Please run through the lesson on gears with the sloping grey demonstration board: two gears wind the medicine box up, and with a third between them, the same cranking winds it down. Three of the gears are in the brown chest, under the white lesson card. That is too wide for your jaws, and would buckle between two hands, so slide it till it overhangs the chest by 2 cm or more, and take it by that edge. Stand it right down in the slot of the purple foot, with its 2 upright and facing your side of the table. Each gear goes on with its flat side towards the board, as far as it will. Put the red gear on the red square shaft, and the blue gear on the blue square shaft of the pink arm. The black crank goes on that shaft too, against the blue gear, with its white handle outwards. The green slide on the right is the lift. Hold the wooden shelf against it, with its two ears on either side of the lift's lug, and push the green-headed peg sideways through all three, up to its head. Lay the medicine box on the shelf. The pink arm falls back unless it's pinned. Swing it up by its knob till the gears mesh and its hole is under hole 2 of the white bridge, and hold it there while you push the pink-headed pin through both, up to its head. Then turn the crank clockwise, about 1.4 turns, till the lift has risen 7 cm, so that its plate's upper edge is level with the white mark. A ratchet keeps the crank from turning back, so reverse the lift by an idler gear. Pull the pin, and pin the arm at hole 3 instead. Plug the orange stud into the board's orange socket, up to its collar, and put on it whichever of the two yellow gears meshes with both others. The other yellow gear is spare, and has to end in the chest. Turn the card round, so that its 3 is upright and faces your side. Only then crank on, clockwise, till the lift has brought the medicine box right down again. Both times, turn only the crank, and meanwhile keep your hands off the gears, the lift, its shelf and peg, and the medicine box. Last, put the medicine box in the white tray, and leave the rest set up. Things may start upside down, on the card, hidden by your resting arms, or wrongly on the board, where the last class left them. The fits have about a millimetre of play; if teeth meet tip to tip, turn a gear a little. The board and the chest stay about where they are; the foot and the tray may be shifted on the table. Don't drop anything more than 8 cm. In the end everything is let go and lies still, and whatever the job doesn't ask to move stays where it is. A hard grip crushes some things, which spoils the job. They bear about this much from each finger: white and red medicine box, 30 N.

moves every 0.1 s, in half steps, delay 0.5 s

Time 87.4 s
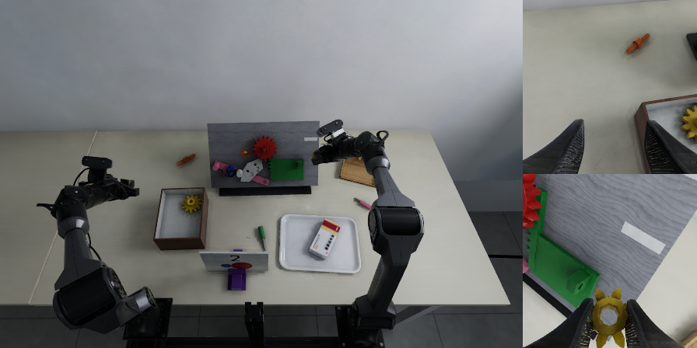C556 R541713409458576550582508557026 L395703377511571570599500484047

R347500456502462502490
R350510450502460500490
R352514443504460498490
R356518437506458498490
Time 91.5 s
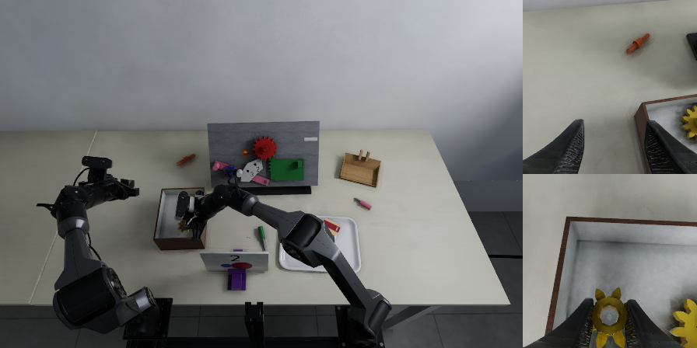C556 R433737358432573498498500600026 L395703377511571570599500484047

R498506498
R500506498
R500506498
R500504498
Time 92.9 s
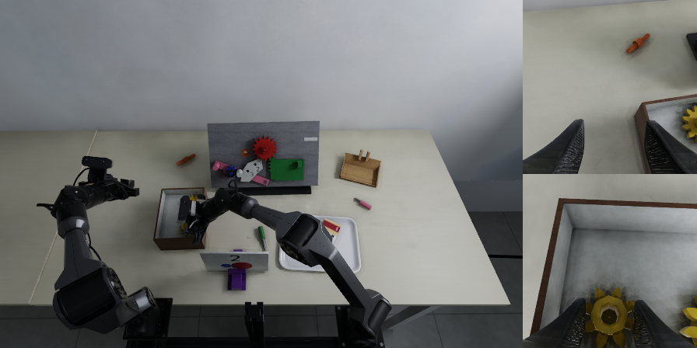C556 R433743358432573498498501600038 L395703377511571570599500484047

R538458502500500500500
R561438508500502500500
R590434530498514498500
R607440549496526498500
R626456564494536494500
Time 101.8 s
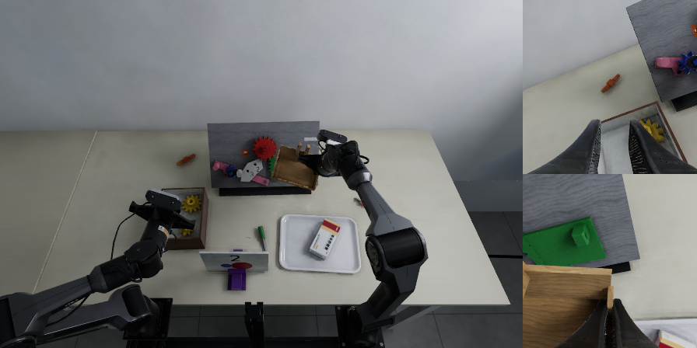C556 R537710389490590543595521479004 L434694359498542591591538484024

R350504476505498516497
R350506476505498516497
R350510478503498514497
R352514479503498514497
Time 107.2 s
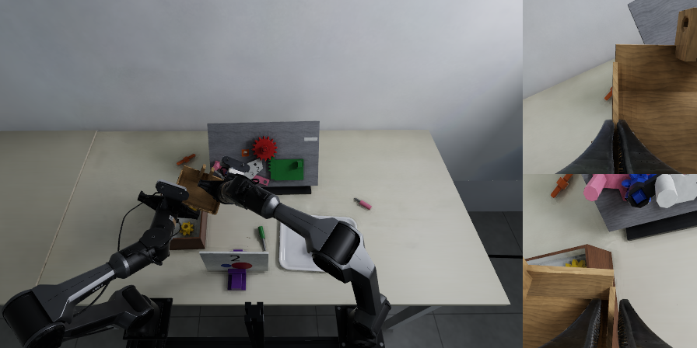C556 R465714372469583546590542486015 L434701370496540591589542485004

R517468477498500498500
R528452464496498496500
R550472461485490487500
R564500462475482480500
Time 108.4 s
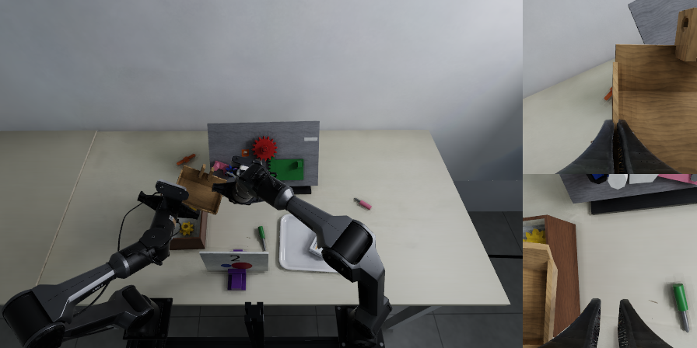C556 R479716366478594527597525494015 L434701370496540591590542485004

R521546485485492489500
R511522487492496495500
R507510488494500498500
R507508488
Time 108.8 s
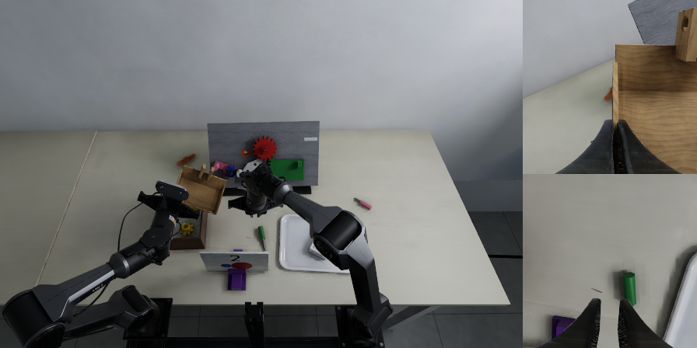C556 R492740364496600503600504508015 L434701370496540591590542485004

R507508488494500498500
R505506490
R503504492
R504502494
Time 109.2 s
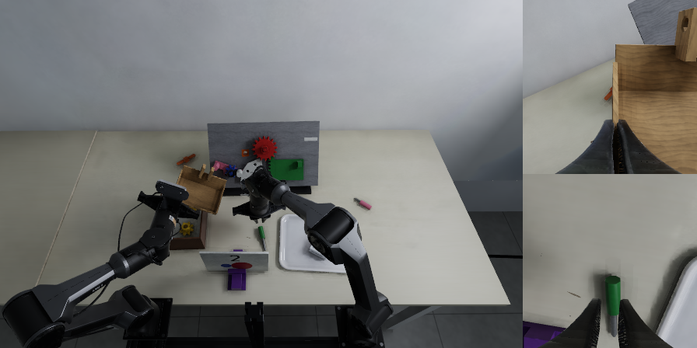C556 R494744364499600500599501512015 L434701370496540591590542485004

R504502496
R504502496
hold
hold
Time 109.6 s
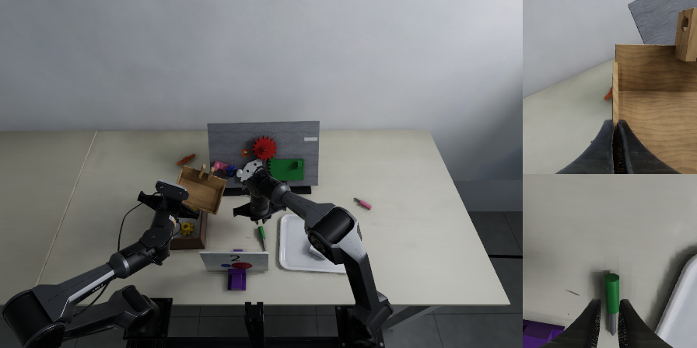C556 R494745363499600499599502512015 L434701370496540591590542485004

hold
hold
R498510498502500500522
R498522498502500500522
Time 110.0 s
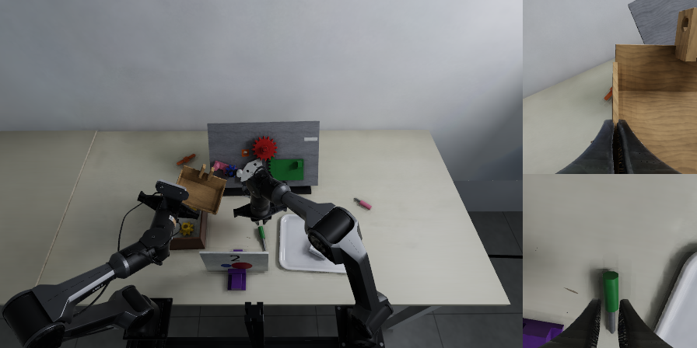C556 R495745362499600497599501512015 L434701370496540591590542485004

R496542496502498500512
R492558499
R490562499
R492558501
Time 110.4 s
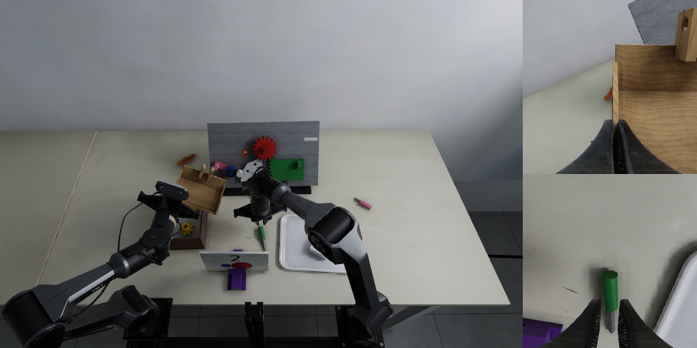C556 R495746362499600497599501512021 L434701370496540591590542485004

R490542501
R490528503
R490514503
R492508503
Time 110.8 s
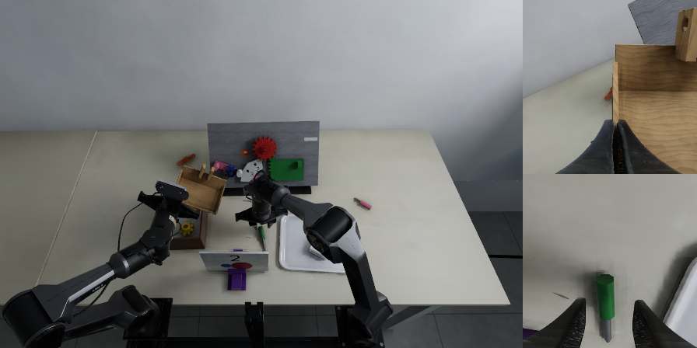C556 R496752361500600496599500512037 L434701370496540591590542485004

R492506503
R494504500
R494504500
R494504500
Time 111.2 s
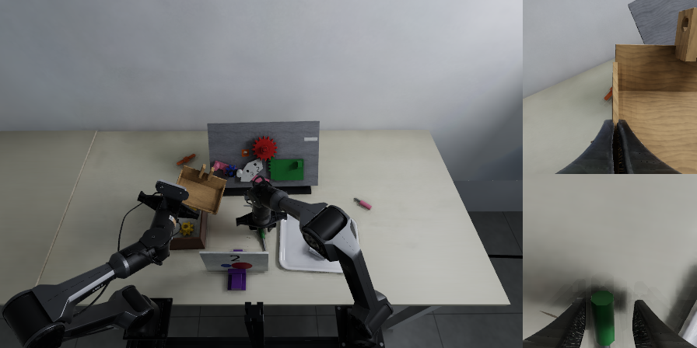C556 R496758361500600496599500512037 L434701370496540591590542485004

R494504500
R496502500
hold
hold
hold
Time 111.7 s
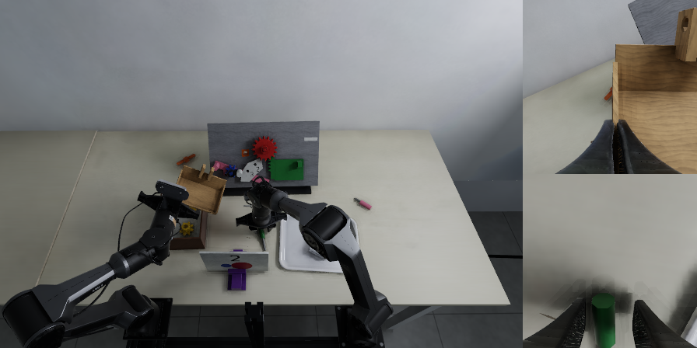C556 R496759361500600497599500512037 L434701370496540591590542485004

R500500500500500500462
R500500500500500500462
R500500500500500500477
R500500500500500500485
R500500500500500500485
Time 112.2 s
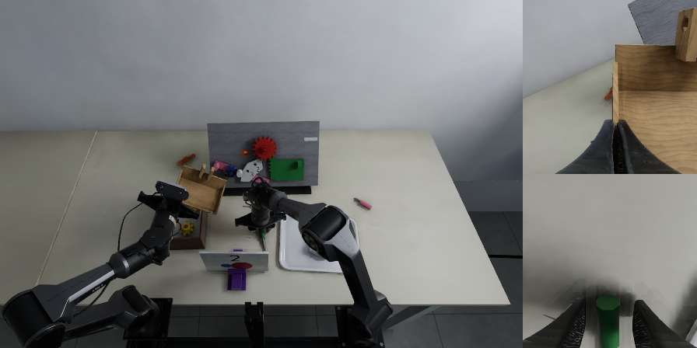C556 R495759361500600497599501512037 L434701370496540591590542485004

R500500500500500500485
R500490500
R500480500
R510458507500508504490
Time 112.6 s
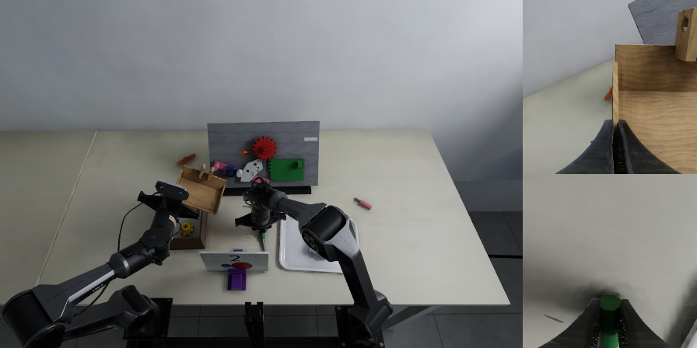C556 R495759361500600497599501512015 L434701370496540591590542485004

R521434517502516506490
R551424543509538515490
R578426567516558523490
R606440583518576529490 L521496511500498496497
R612448593520584533490 L540492523497498492497
R616450597522586535490 L581490545495494482497
R616448597524586535490 L612490561490492477497
R616446597524586535490 L634502563488490475497
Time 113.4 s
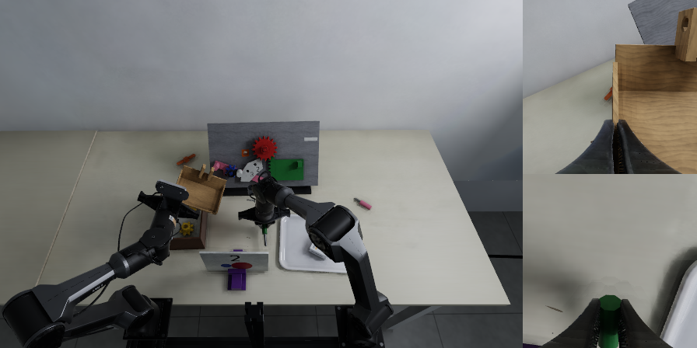C556 R499752364496600499600504502015 L434701370496540591590542485004

R617444599524586535490 L640514559488488475497
R619444599524586535490 L643530549488488477497
R621444598524586535490 L643540541488486477497
R620444594524586535490 L642554529489488479497
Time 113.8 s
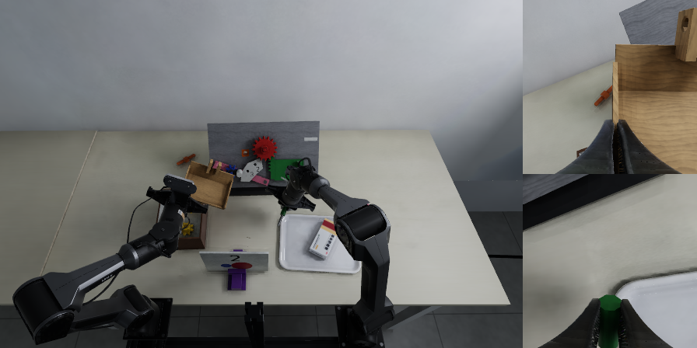C556 R518745378483598514588521459015 L442700375498542591592536485004

R618442595524584535490 L640562521487488479497
R595446582522568527490 L637574509487488481497
R576454567517554521490 L632582501487486481497
R545472539511530511490 L628590490487486483497
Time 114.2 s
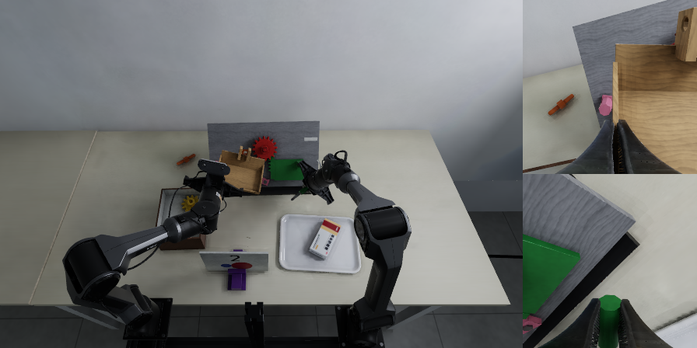C556 R537739393478591535554541426015 L466702385500548588597522488004

R524482523506514506490 L621596484487486485497
R511486513506506502490 L598592490489490489497
R509488511 L576586497491492491497
R509488511 L543560511496494494497
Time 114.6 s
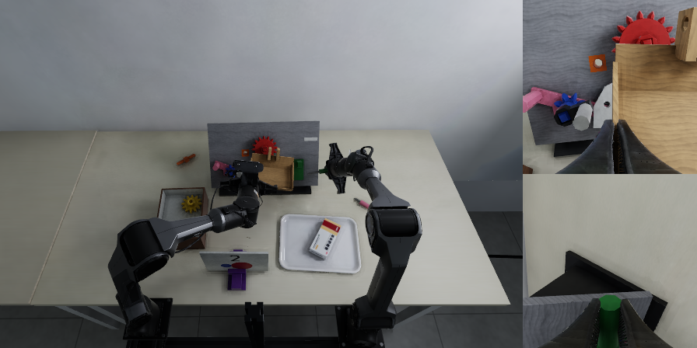C556 R555733406483583552511554417015 L490713388500555584599510493004

R507488510 L519538521500494496497
R507490508 L505516518
R504492506 L501504514
R502494504 L501498510
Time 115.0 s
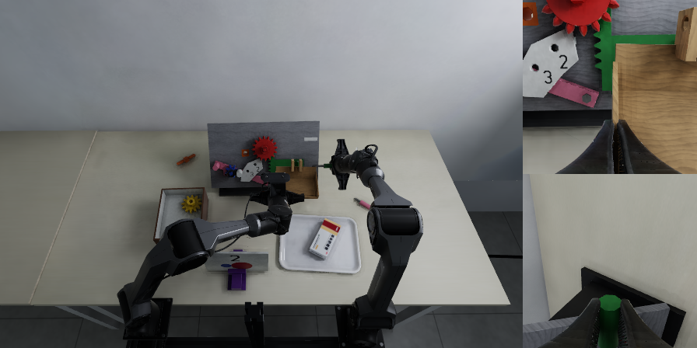C556 R558732409485582555502556417015 L509730386500560580600502498004

R500496502 L503496508
R500496502 L502496506
L502496506
L502498506
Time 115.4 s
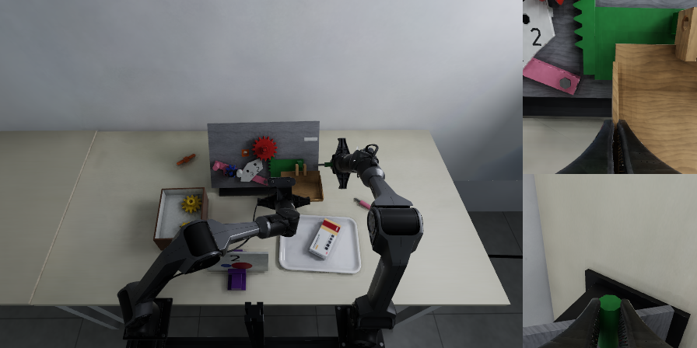C556 R558731410485581557501557418015 L512737388499562579600500501004

L502498504
hold
hold
hold
L500502502
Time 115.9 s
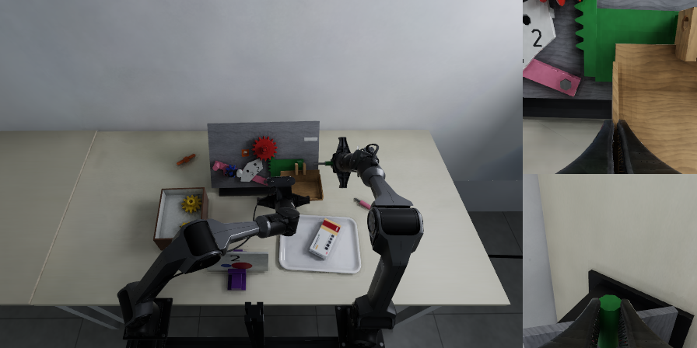C556 R559730410486581557501558419015 L512737388499561579600499502004

L500506506
L501510510498502500497
L501512512
L501510510
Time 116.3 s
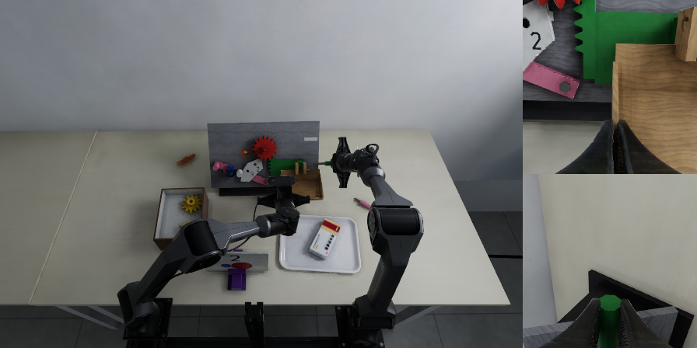C556 R559730410486581557501558419015 L513737389499561579600500501004

L503508508
L504504504
L504502502
L502502500
hold
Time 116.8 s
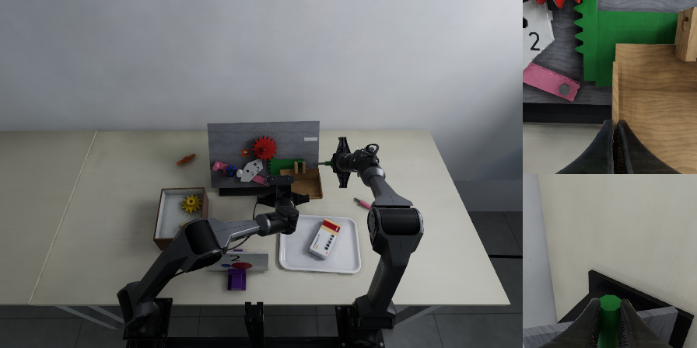C556 R559730410486581557501558419015 L512738390499561579600499502004

hold
L502504500
L502506502
L501512510
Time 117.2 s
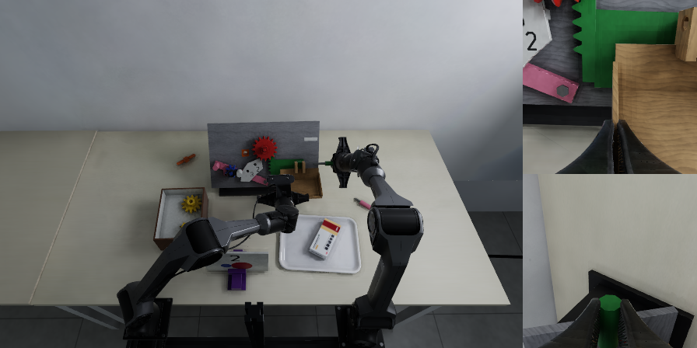C556 R559730410486581557501558419015 L512739391499561579600499501004

L501516518
L499518522
L499516522
L501512516
L501506512
L502502506
L500502504
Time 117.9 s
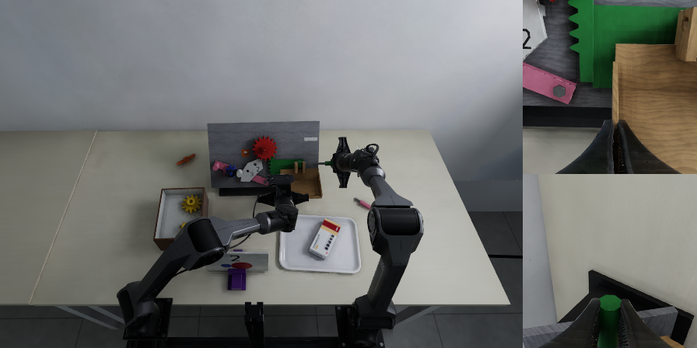C556 R559730410486581557501558419015 L512741393500562579600499501004

L500502504
L498502502
L498502502
L498504502
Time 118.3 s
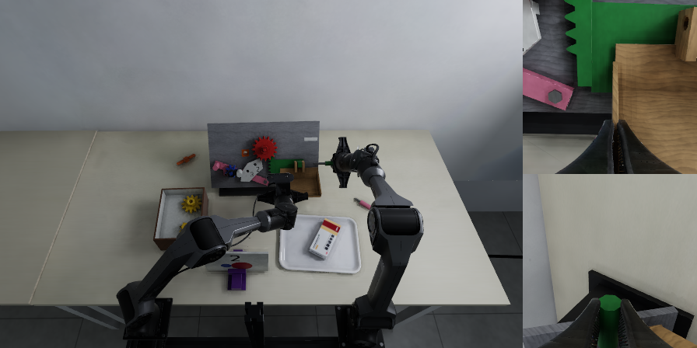C556 R559730410486581557501558419015 L513743395500562579600499501004

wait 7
R488504503 L496502502500498504497
R474510506 L496502500
R467512510
R463518514 L498502500500498504497
R477518512
R488514507
R496510504
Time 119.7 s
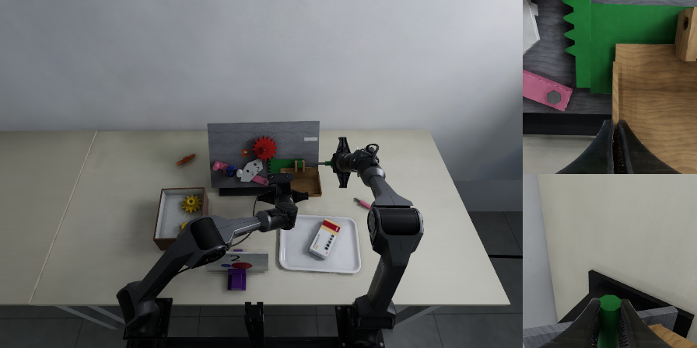C556 R558730410485581557499558418015 L513743395500562579600499501004

R498508506
R498510504
R498508504
R498508502
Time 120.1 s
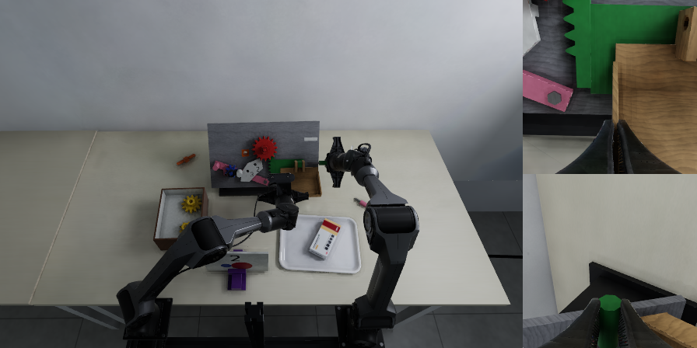C556 R554731411485581557499558418015 L513743395499561579600500501004

R498506502
R498504500
hold
hold
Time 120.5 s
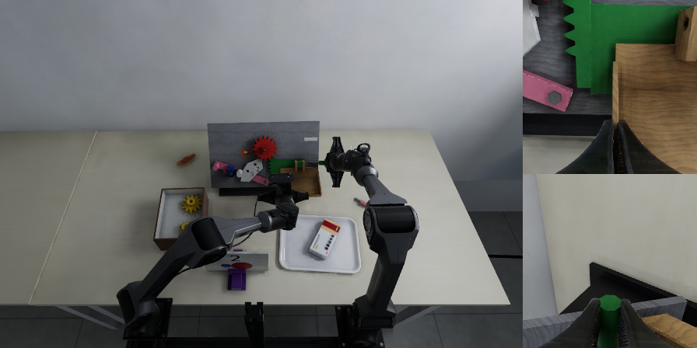C556 R554732412485580558499558419015 L513743395499561579600500501004

hold
hold
R498502500
R496502498
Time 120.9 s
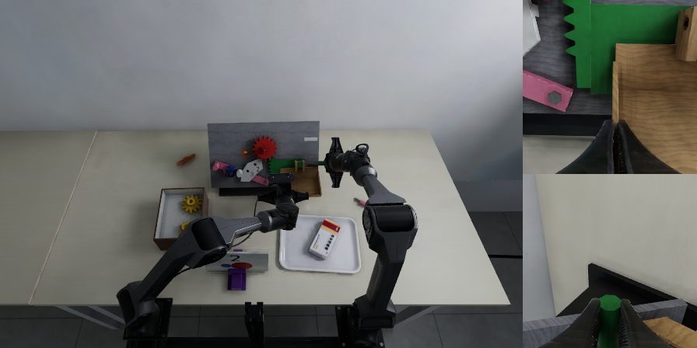C556 R553732412486581558500558419015 L513743395499561579600500501004

R494502498
R492504499
R492504497
R492504497
R494504496
R496504496
R498504496
R498504496
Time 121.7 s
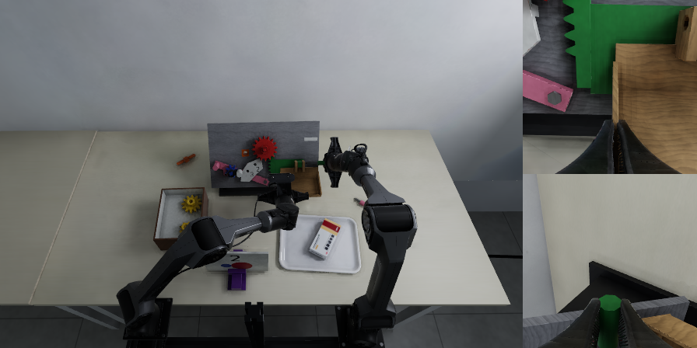C556 R552732412486580558500559419015 L513743395499561579600500501004

R498504496
R498504496
R498504498
hold
